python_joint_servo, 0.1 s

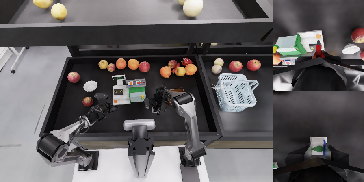R joints 21 130 -75 12 41 -83, 355 -134 28, -3 12 -99, -100 -8 2, 29. L joints -32 80 -36 43 22 -61, 304 180 205, 62 -7 -78, 10 100 -2, 12. Camera -160 -4 1084, 54 0 -84, -3 -100 -2
right.servo_j([0.358, 2.270, -1.314, 0.204, 0.720, -1.445])
right.gripper.move(0.029)
left.servo_j([-0.550, 1.402, -0.634, 0.744, 0.385, -1.071])
left.gripper.move(0.012)

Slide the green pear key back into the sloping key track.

right.servo_j([0.358, 2.261, -1.317, 0.200, 0.732, -1.441])
right.gripper.move(0.000)
left.gripper.move(0.000)
